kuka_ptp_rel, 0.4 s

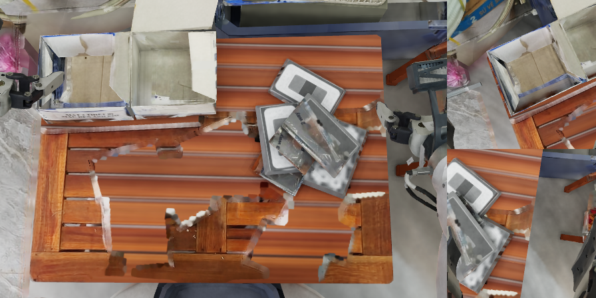R joints -99 -77 93 -125 -75 -6 68, 446 -238 189, 75 15 -65, 20 -98 1, 99. L joints 100 -71 -108 -117 56 -23 -61, 455 339 249, 78 -23 -59, -29 -96 -1, 126. Camera 166 31 988, 23 2 -97, 7 -100 0

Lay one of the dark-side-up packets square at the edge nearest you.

R: PTP_REL {A1 6.23, A2 2.14, A3 -6.61, A4 5.44, A5 2.67, A6 -5.32, A7 7.89}
R: GRIP(98.2)
